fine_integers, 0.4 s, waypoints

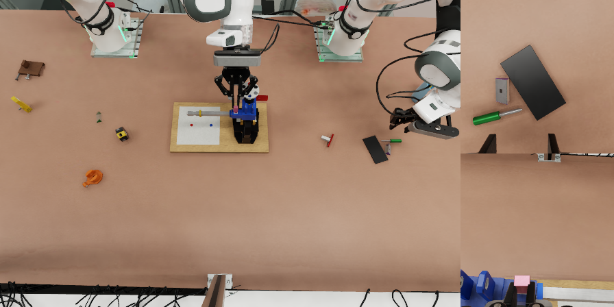R 437 40 241, 64 1 -77, 3 -100 1, 13. L 463 623 133, 0 -1 -100, -25 -97 1, 50. Camera 840 27 936, -32 0 -95, -1 100 0
43738,3961,24080,29480,514,10732,1312,46271,62290,13328,31092,-3874,79,4981

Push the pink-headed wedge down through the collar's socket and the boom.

43804,4022,23288,29458,297,10940,48,46271,62270,13313,31092,-3874,82,4966
